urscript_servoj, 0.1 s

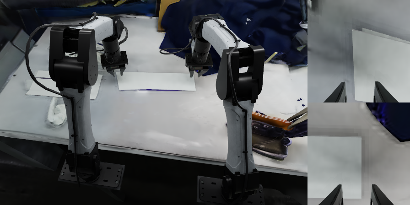R joints 17 138 123 -77 0 9, 443 -96 56, -2 -1 -100, 14 -99 0, 29. L joints 1 123 97 -65 0 -21, 405 232 52, -1 0 -100, 36 -93 0, 28. Camera -119 4 704, 52 7 -85, 14 -99 0
servoj([0.2937, 2.4089, 2.1554, -1.3388, -0.0013, 0.1484]) # right
rq_move(180) # right
servoj([0.0096, 2.1393, 1.6855, -1.1298, 0.0032, -0.3647]) # left
rq_move(181) # left

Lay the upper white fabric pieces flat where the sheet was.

servoj([0.2959, 2.3909, 2.0665, -1.2726, -0.0049, 0.1525]) # right
rq_move(178) # right
servoj([0.0090, 2.1538, 1.6555, -1.0869, 0.0018, -0.3634]) # left
rq_move(180) # left
